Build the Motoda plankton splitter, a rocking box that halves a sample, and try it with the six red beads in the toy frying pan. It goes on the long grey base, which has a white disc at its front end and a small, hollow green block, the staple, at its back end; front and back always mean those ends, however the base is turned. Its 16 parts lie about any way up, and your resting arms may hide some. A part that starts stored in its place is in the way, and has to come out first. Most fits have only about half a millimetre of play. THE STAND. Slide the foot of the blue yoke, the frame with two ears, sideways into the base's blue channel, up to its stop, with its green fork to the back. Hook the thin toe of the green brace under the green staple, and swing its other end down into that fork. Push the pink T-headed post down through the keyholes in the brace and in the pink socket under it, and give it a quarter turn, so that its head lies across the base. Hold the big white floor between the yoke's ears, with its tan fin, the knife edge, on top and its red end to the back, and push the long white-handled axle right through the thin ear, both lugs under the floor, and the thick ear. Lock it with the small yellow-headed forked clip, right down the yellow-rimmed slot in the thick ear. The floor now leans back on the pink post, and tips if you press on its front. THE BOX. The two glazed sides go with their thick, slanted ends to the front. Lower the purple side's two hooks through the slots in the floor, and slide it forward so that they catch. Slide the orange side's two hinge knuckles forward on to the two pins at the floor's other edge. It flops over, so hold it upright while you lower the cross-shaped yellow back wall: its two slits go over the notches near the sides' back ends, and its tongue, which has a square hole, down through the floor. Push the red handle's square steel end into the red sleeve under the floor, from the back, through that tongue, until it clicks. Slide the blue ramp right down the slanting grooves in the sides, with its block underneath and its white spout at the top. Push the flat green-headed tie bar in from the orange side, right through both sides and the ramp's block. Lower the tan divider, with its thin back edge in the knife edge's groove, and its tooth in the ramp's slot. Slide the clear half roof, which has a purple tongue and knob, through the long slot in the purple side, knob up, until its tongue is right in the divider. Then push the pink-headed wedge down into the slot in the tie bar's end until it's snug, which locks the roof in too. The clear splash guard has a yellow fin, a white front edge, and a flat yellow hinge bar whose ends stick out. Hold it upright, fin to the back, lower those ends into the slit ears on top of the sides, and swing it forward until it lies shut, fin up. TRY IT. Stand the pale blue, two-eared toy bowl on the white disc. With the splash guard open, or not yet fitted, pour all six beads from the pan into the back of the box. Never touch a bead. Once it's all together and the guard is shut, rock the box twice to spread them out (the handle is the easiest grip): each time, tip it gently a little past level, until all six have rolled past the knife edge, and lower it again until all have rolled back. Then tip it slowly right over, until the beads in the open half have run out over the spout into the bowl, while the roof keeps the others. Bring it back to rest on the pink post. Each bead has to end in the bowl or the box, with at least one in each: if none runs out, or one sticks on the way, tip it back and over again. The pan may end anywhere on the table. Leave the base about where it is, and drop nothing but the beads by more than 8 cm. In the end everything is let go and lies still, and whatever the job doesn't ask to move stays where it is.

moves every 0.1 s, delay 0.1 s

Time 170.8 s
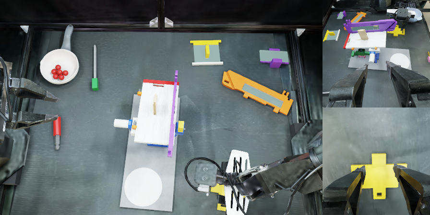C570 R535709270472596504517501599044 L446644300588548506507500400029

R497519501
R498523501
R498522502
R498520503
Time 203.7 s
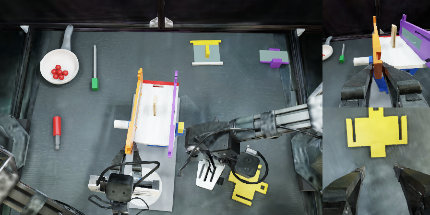C570 R541711279547587483463502407046 L479676292509514599600500491010

R505495497
R506496498
R504496498
R501495499
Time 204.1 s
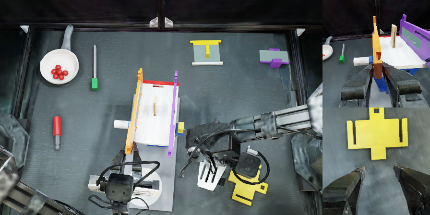C570 R542711279548586483464502407046 L479676292509514599600500491010

R500495500
R500497500
hold
hold
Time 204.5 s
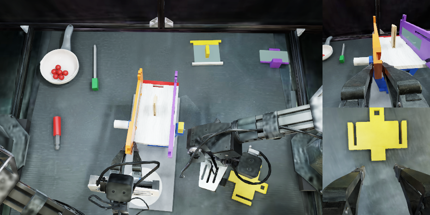C570 R542710279548586483464502407046 L479676292509514599600500491010

hold
R502505499
R505510498
R508515497
R509517496
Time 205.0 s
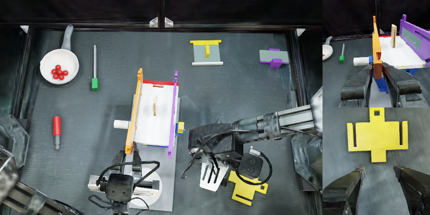C570 R543712279547587483464501407046 L479676292509514599600500491010

R509518496
R508517497
R507513498
R505509499
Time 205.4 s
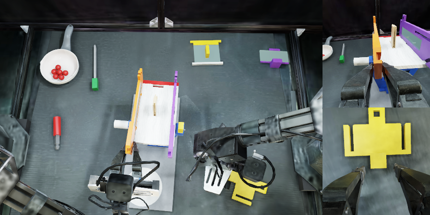C570 R545716277546587483464501407046 L479676292509514599600500491010

R503506499
R502506500
R502506500
R502504500
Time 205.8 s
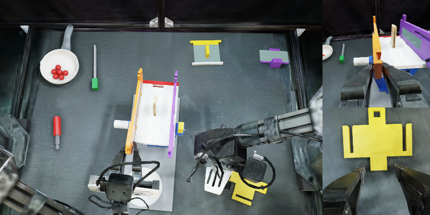C570 R546717277547587483464501407046 L479676292509514599600500491010

R501502500
hold
hold
hold
R500500500500500501460
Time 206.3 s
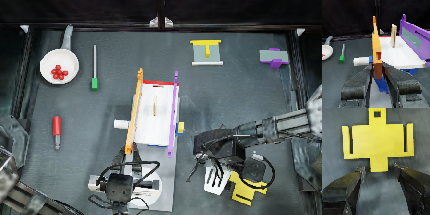C570 R546718277547586483464501407046 L479676292509514599600500491010

R500500500499500501460
R500500500500500500469
R499499500500500500474
R500499500500500500474
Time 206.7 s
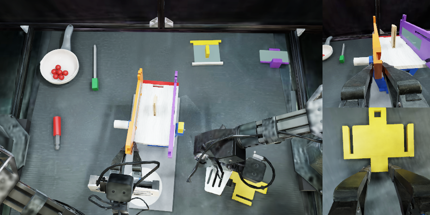C570 R546718277547586483464501407027 L479676292509514599600500491010

R499499500500500501474
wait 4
R495496500500500502490
R489493501501500503490
R490485501501500503490
R492477501
R493481503501501502490
R493488505501503502490
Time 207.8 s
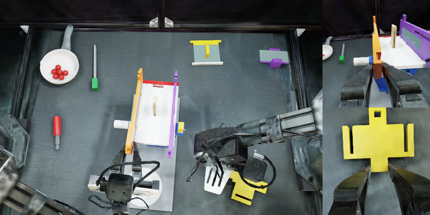C570 R545714277546587483465501406027 L479676292509514599600500491010

R492476507501503503490
R492460509502504503490
R488442518507507505490
R483433526511510508490
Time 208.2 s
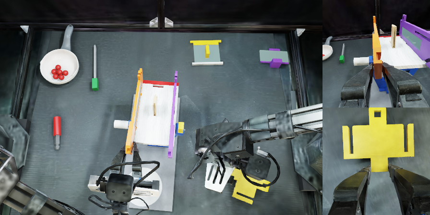C570 R544705279545588484462502407027 L479676292509514599600500491010

R478430534514513510490
R476430539516515512490
R473432544518516513490
R472433546520517514490
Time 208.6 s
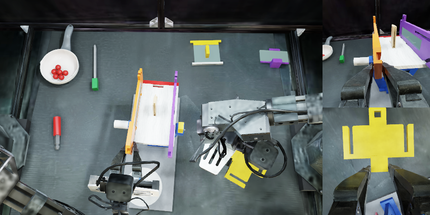C570 R538683289534594493448513415027 L479676292509514599600500491010

R470437548521519515490
R469440549523520515490
R468441551524521516490
R467441552525523517490
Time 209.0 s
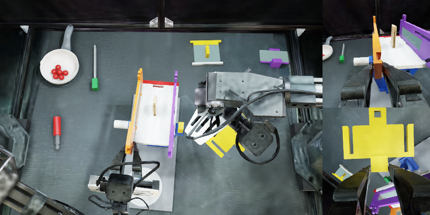C570 R528663304519597513429523434027 L479676292509514599600500491010

R463445550527523518490
R461447547529523518490
R458452548531525520490
R455456549532526522490
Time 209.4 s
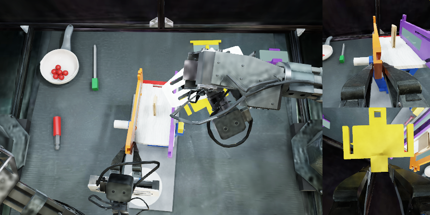C570 R516645321507591541409523465027 L479676292509514599600500491010

R457468545530524521490
R461478540528523519490
R468498531523518514490
R474513523520514510490
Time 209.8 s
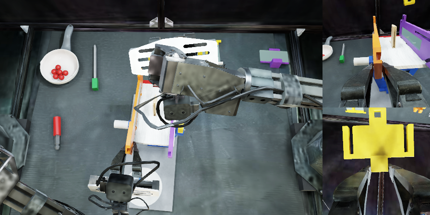C570 R503637336505573568400508499027 L479676292509514599600500491010

R481525513514509507490
R486531505509505504490
R490527499504501501490
R493521496
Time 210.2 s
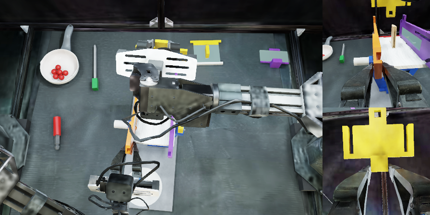C570 R497646340509564577401500511027 L479676292509514599600500491010

R495511497
R497504499
R498499501
R498497502
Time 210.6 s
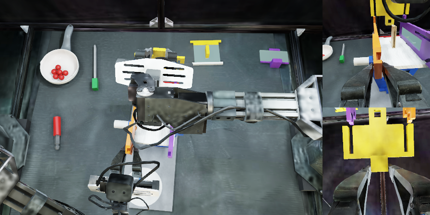C570 R497650338509563577401501511027 L479676292509514599600500491010

R498498502
R498497502
R498497502
R499498501
R499498501
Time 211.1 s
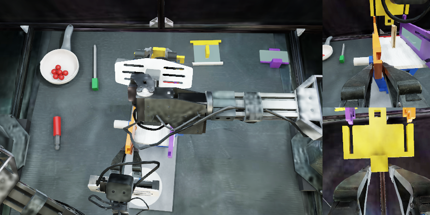C570 R496650339509563577401501511027 L479676292509514599600500491010

R499498500
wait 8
R499504499499500500490
R498508498
R498511497498500500490
R498512496
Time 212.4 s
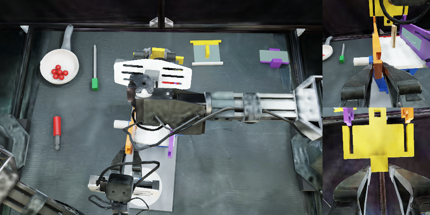C570 R496651338508563577401500511027 L479676292509514599600500491010

R499510497
R500508498
R501506499
R502506500
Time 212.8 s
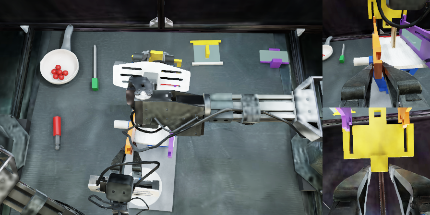C570 R495652338508564577401499511027 L479676292509514599600500491010

R502505500
R502505500
R501504500
R501502500
R501502500
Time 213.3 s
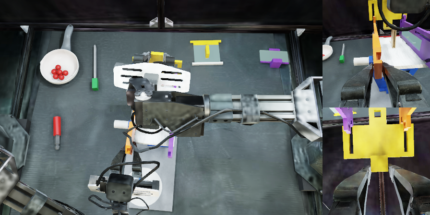C570 R495653338508564577401500511027 L479676292509514599600500491010

hold
hold
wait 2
R500503499
R499505499
